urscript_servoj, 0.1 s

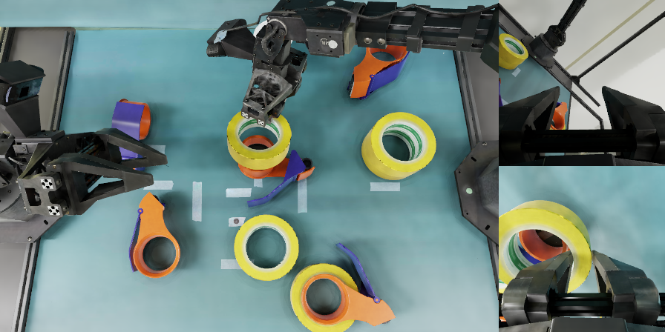R joints -25 28 -8 15 72 2, 138 -22 84, -23 6 -97, 84 -50 -23, 20. L joints -13 -38 63 -26 -29 -28, -29 131 302, 0 -100 1, -63 1 78, 50. Camera -135 -4 679, 28 4 -96, 1 -100 -4
servoj([-0.4276, 0.4931, -0.1313, 0.2540, 1.2492, 0.0373]) # right
rq_move(174) # right
servoj([-0.2301, -0.6618, 1.1027, -0.4491, -0.4983, -0.4898]) # left
rq_move(50) # left

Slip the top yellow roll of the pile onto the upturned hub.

servoj([-0.4102, 0.4599, -0.1015, 0.2699, 1.2176, 0.0309]) # right
rq_move(255) # right
servoj([-0.2353, -0.6373, 1.0960, -0.4429, -0.4989, -0.4845]) # left
rq_move(49) # left
